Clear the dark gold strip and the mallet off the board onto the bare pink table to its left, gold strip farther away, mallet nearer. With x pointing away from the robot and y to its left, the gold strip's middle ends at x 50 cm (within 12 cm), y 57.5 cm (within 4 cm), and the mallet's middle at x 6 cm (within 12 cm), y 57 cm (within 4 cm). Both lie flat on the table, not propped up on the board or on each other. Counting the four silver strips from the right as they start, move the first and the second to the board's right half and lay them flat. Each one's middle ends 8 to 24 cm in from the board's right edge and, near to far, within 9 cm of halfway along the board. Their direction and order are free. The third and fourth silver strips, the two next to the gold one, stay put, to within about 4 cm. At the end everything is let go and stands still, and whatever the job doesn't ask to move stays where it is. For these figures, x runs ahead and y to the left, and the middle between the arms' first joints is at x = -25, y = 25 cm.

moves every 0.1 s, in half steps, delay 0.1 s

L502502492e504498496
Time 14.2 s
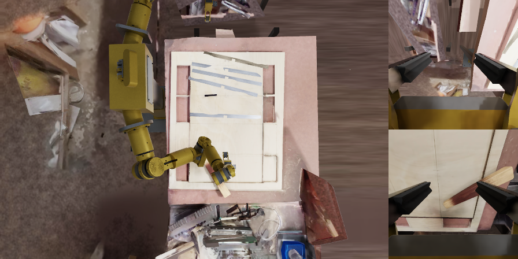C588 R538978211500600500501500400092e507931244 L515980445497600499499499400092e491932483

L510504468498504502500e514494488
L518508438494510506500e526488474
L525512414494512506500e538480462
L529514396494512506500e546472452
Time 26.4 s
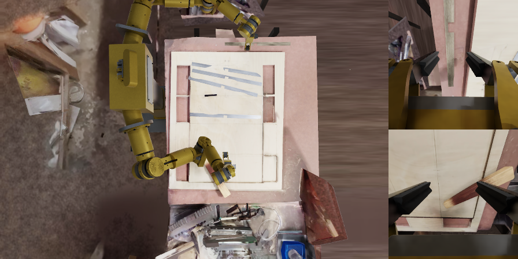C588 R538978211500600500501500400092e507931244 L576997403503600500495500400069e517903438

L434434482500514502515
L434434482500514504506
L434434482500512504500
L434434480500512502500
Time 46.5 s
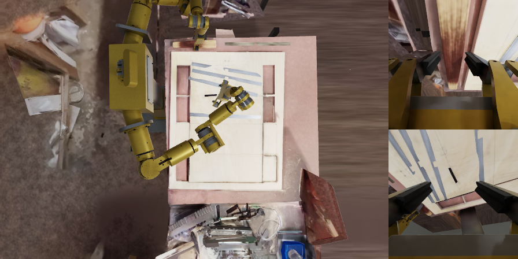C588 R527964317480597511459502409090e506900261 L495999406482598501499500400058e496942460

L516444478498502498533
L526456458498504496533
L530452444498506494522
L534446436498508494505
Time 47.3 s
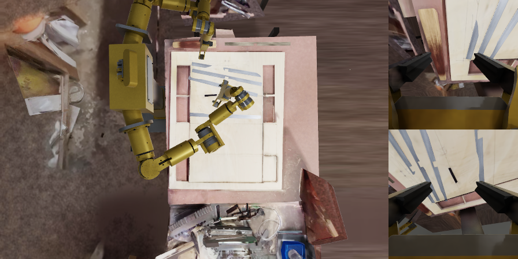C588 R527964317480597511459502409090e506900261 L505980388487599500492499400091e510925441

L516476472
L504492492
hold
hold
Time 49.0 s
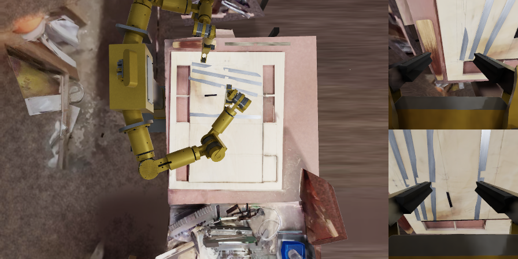C588 R544982311501600507487507401090e514900245 L508976383489599500490499401091e513920436

R526550438494492496500e516490452
R522548436494494498500e512488454
R520544434494496498500e510486458
R516538436494498500500e508486462
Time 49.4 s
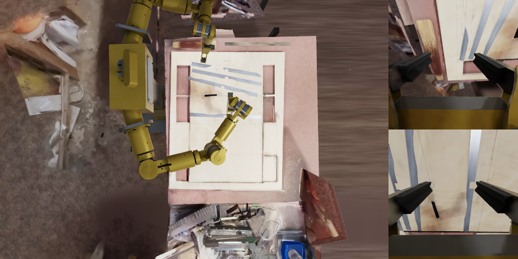C588 R548992299502600504493504400090e517898235 L508976383489599500490499401091e513920436

R514532442494500500500e506488470
R512526452e504490476
R510518464496500502500e504492482
R506510476e502496494
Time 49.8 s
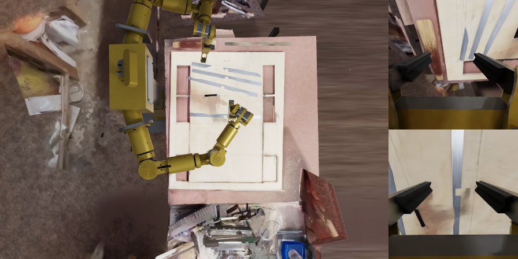C588 R550999288502600501494501400090e518895228 L508976383489599500490499401091e513920436

R502504494e500498494
hold
hold
hold
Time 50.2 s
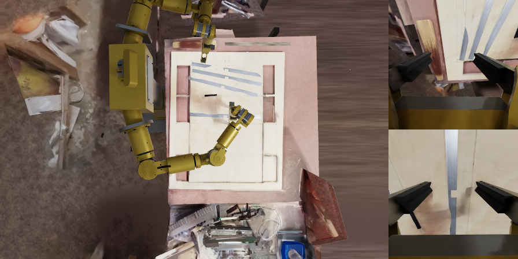C588 R551999286501600500494500400090e518895228 L508976383489599500490499401091e513920436

hold
R500500502500500498460
R500502502502500498460
R498504502502500500460
R500504500500502500460
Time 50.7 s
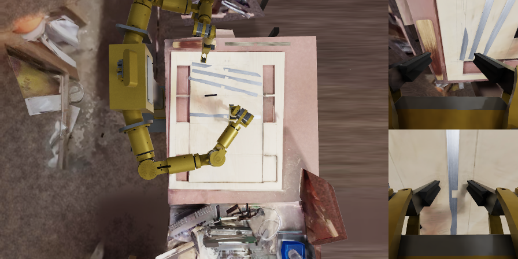C588 R551999287502600500494501400052e518895227 L508976383489599500490499401091e513920436

R498504504500500500476
R498504504500500500490
R498504504
R498504502
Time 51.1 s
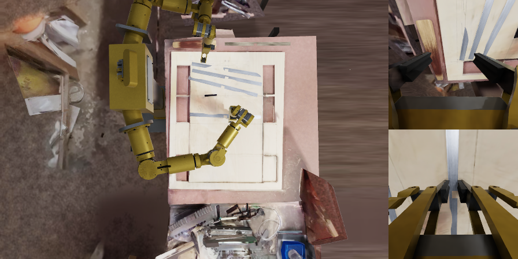C588 R551999287502600500493500400018e518895228 L508976383489599500490499401091e513920436

R498506502
R498506502
hold
R500504502
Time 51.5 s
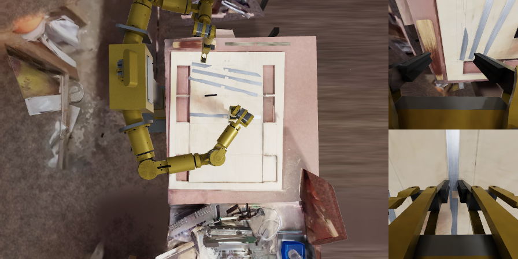C588 R551999287502600500493500400018e518896228 L508976383489599500490499401091e513920436

R500504502
R498506502
R498506502
R500506502
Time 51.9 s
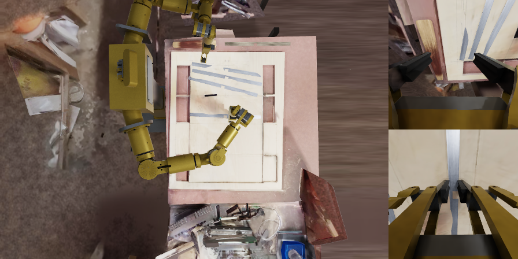C588 R551999287502600500493501400018e518896228 L508976383489599500490499401091e513920436

R500500500
R500500500
R500500500
R500498502
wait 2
R498502500
R498502502500500500487
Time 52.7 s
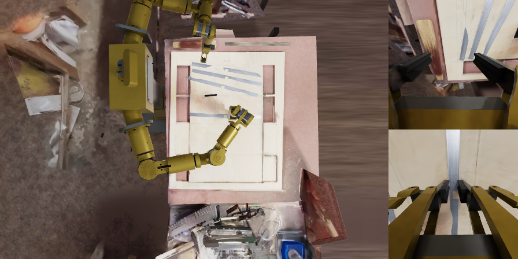C588 R551999287502600501493501400019e518896228 L508976383489599500490499401091e513920436

R500500502500500500487
R500500500500500500493
R500502500
hold
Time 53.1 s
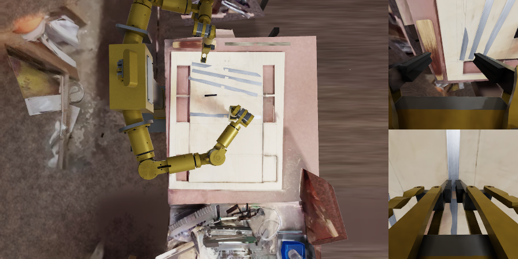C588 R551999287502600500493500400008e518896228 L508976383489599500490499401091e513920436

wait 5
R498498500
R498492500
R500484502
R502478502
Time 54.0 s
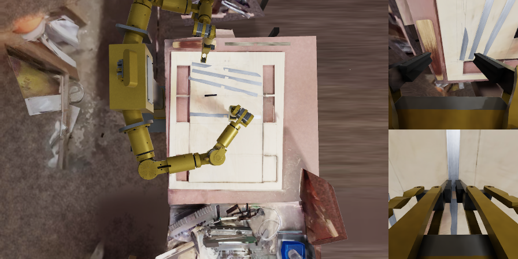C588 R551999287502600500493500400008e518896228 L508976383489599500490499401091e513920436

R502476502
R500476502
R502482500
R502486500
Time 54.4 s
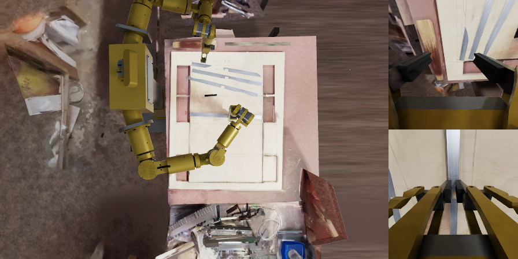C588 R551997287502600500493500400008e518893228 L508976383489599500490499401091e513920436

R502494502
R502498502
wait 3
R504500490e502500488
R520500456500502498500e504498460
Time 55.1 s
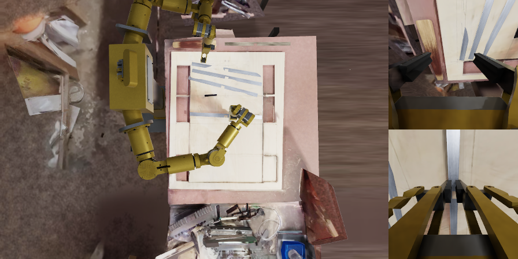C588 R551995287502600500493500400008e519893226 L508976383489599500490499401091e513920436

R537500410e507498424
R545500366500506500500e503496392
R543500334500510500500e495494368
R535500312498510500500e481494354
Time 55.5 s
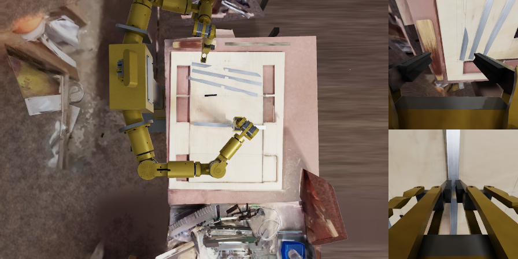C588 R558995266502600500492500400008e519892210 L508976383489599500490499401091e513920436

R519498300498510500500e465494348
R501498300500510500500e449492346
R485498310500512500500e437490356
R471498332500512500500e431492376
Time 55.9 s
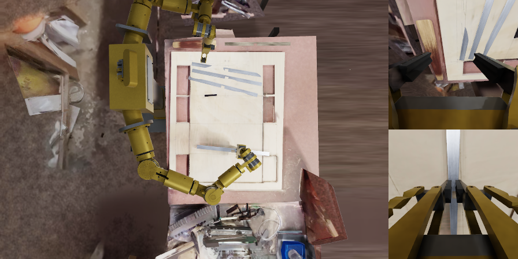C588 R561995227502600499487500401008e512891181 L508976383489599500490499401091e513920436

R465498362502508500500e433494398
R469498396502506500500e445496426
R478498436e464498458
R492500476e488498486
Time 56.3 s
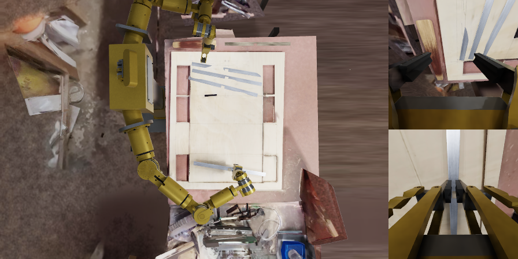C588 R554995201502600500482500402008e500890162 L508976383489599500490499401091e513920436

R498500496
hold
hold
hold
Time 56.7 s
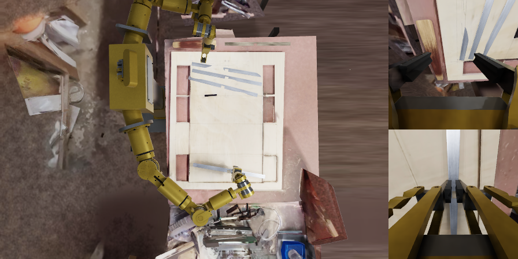C588 R554995199502600500482500402008e498889160 L508976383489599500490499401091e513920436

R500504500
R500508500
R500516500
R498524498
R498522500
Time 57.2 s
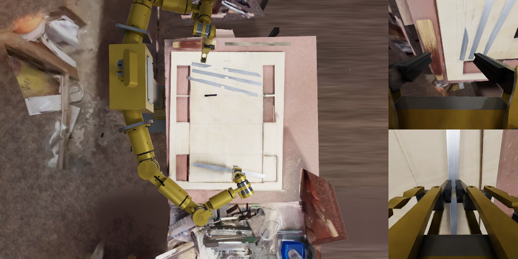C588 R554996200503600501482501402008e498890160 L508976383489599500490499401091e513920436

R498518500498500502500
R498514500
R498510500
R498506500
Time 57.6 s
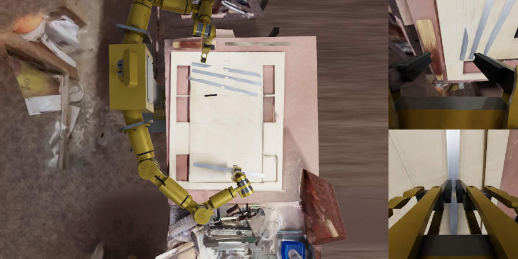C588 R554999200502600500482500402008e499891161 L508976383489599500490499401091e513920436

R500506500
R500504500500500500525
R498502500500500500525
R500500500500500500518
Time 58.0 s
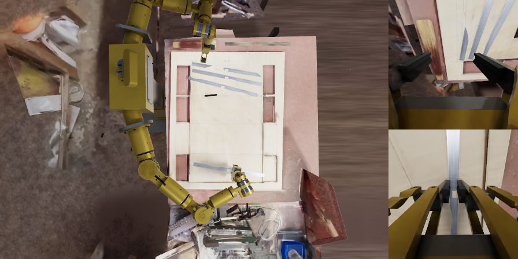C588 R554999200502600500482500402022e499892161 L508976383489599500490499401091e513920436

hold
hold
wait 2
R500486500
R500470500
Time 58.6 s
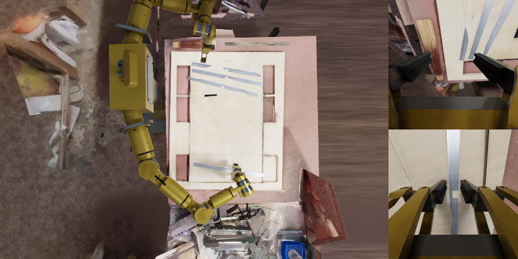C588 R554999200502600500482500402032e499891161 L508976383489599500490499401091e513920436

R500460524500504500540
R498454550500508500540
R495444574502506500540
R495434586502508500528
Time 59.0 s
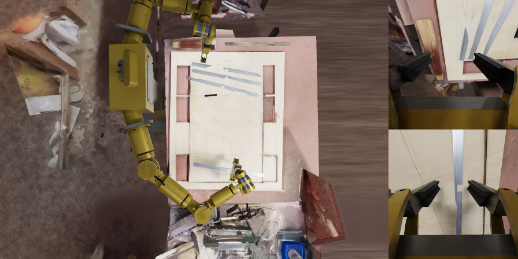C588 R553992206501600499477499403069e501888164 L508976383489599500490499401091e513920436

R495432588500508500515
R495432588500508500506
R495440578502506498500
R496450568502504498500
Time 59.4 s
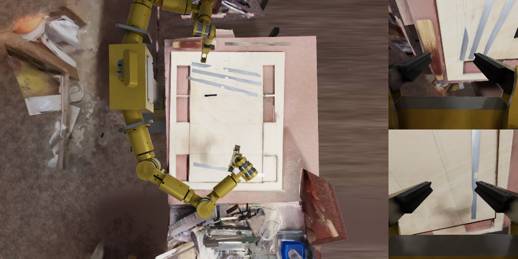C588 R551979224500600500469500405089e507883172 L508976383489599500490499401091e513920436

R498472538
R502492514
hold
hold
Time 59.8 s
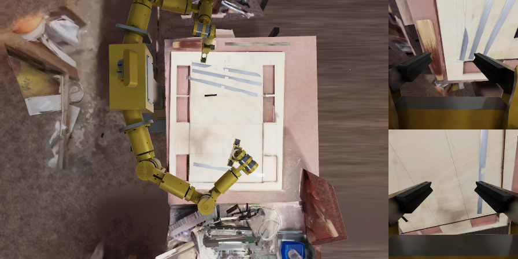C588 R550974231500600501468501405089e509881176 L508976383489599500490499401091e513920435

L498504492500502502500e500498494
L494512468500506506500e502492482
L492522442500508508500e504482462
L493532422502510508500e502476446
L501542408502512508500e500468434
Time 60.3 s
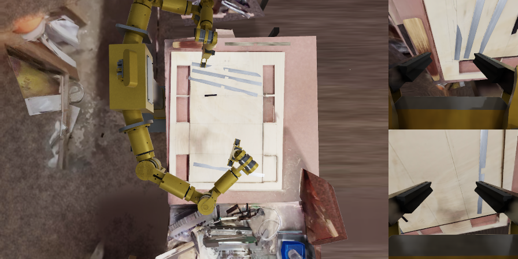C588 R550974231500600501468501405089e509881176 L507980374484599501485498401091e513918430

L515550402500510504500e499464428
L535556402500508496500e493462424
L557558408500506488500e489462422
L575550421498506484500e485464426
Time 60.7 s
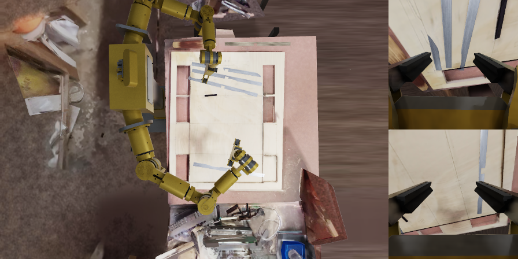C588 R550974231500600501468501405089e509881176 L511991353484599501478497403091e512911415

L588540433498506480500e482466434
L588526447498504478500e482472444
L574512463498504480500e484480458
L546506480500502488500e490488474
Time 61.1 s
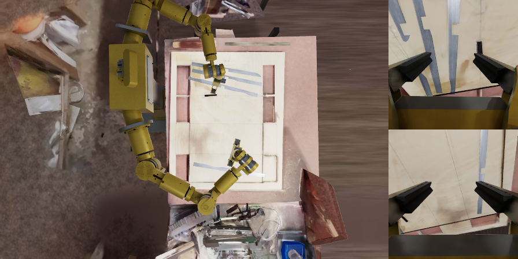C588 R550974231500600501468501405089e509881176 L529999339497600499473499404091e509904403

L518502492e494494488
L504498498
hold
hold
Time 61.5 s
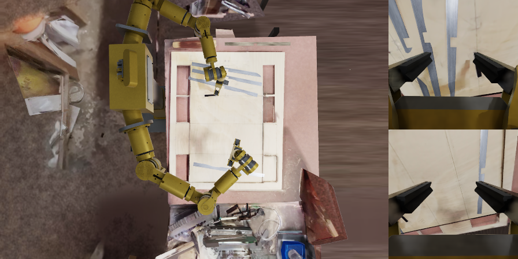C588 R550974231500600501468501405089e509881176 L533999337501600500473500404091e508903400

hold
L500502500500500500460
L500504502500500500460
L502504504500502500460
L502504504500502500460
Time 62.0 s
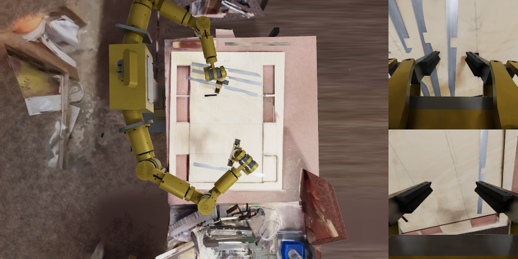C588 R550974231500600501468501405090e509881176 L533999337501600499473500404052e508903400

L500504502500500500476
L502504502500500500489
L502504502
L500504502
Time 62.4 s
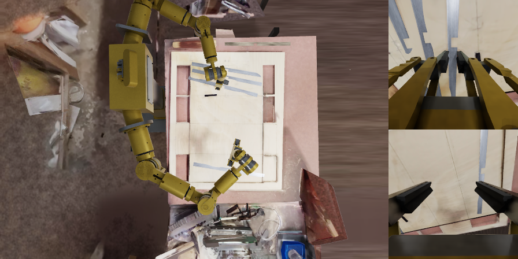C588 R550974231500600501468501405090e509881176 L533999338501600499472500404018e508903401

L500504500
L500504500
L500506500e504492506
L500506502e504492506
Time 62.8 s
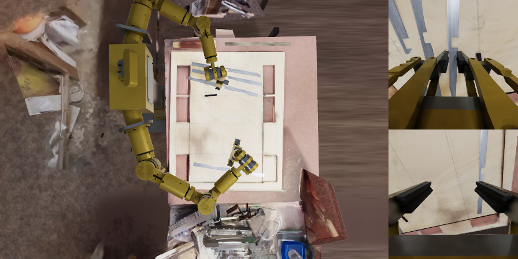C588 R550974231500600501468501405090e509881176 L533999338501600499472500404018e508904401

L504502504
L502504500
L500504500
L500500500
hold
L500500500
L498498500
L498496502
hold
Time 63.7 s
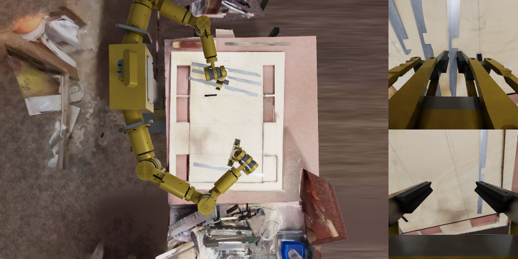C588 R550974231500600501468501405090e509881176 L534999338501600499472500404018e508903401

hold
L500502500
hold
L500502500500500500487
L500502500500500500487
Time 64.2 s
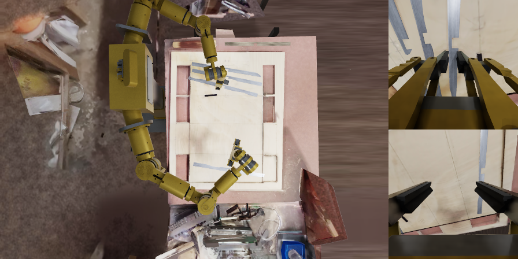C588 R550974231500600501468501405090e509881176 L534999338501600499472500404015e508903401

L500500500500500500495
hold
hold
hold
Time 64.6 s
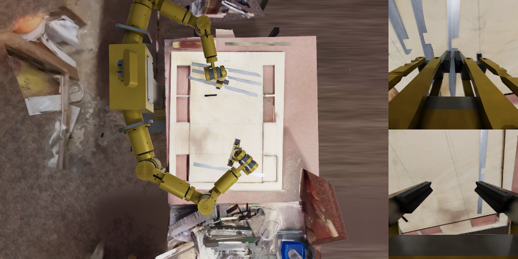C588 R550974231500600501468501405090e509881176 L534999338501600499472500404008e508902401

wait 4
L500494500
L500490500
L498484498
L494480496500504500500
L490480494500510500500
L484482492500514500500
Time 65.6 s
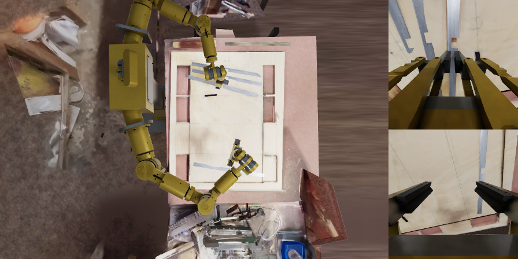C588 R550974231500600501468501405090e509881176 L533999338501600499470500404008e509901401

L478480490500518500500
L474478488500520498500
L472476486498522498500
L470474486498524500500
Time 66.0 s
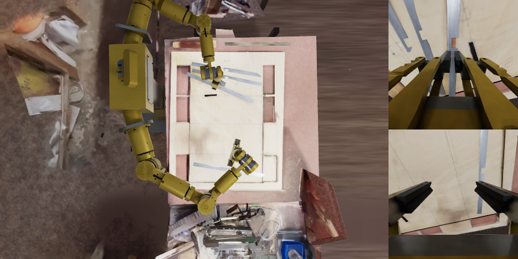C588 R550974231500600501468501405090e509881176 L527995336501600499457500410008e509898401

L472474488500522500500e500474494
L474476488500520500500e498472492
L480478490500518498500
L482482490500516498500
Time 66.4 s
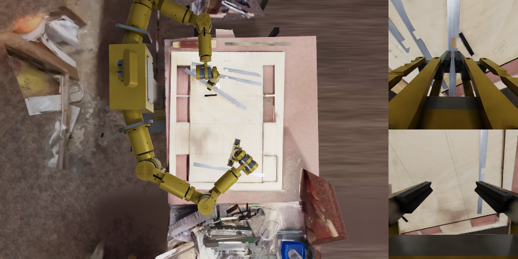C588 R550974231500600501468501405090e509881176 L522989333501600499443500418008e509894400

L484486492500512500500
L486488494500510500500
L492492496500508500500
L496494498
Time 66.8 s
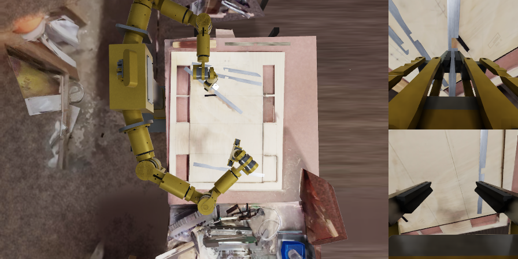C588 R550974231500600501468501405090e509881176 L518987332501600499436500423008e508893399

L498498498
hold
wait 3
R504500508e504500508
R512502530500504500500e514500528
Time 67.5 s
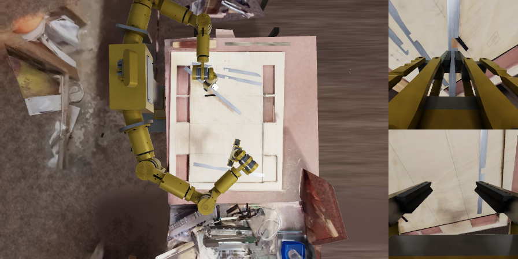C588 R550974231500600501468501405090e510881178 L518986332501600499435500424008e508892399

R520506562500508500500e526502556
R523510592500512500500e535504584
R521514620502514502500e537506606
R513518642502514502500e533508626
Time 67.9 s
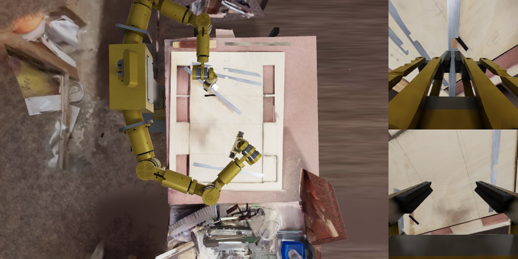C588 R555975245500600501460501408090e515881190 L518986332501600499435500424008e508892399

R501522656502514502500e525510640
R487524666502514502500e513514650
R471526668500516504500e499516654
R455528664500514504500e485516650
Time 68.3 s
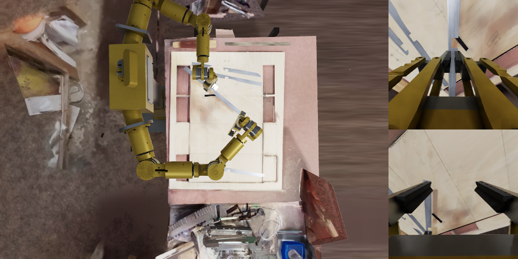C588 R555979277499600502447502415090e519883218 L518986332501600499435500424008e508892399

R443528654502512504500e473514634
R439524632502512504500e467514614
R441520606500510502500e465512596
R449516580500506502500e469508572
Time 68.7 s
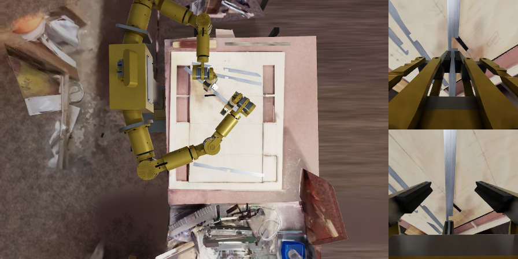C588 R545984306497600504437501422090e514886244 L518986332501600499435500424008e508892399

R470510546e480506544
R486504518e492502518
R496502504
hold
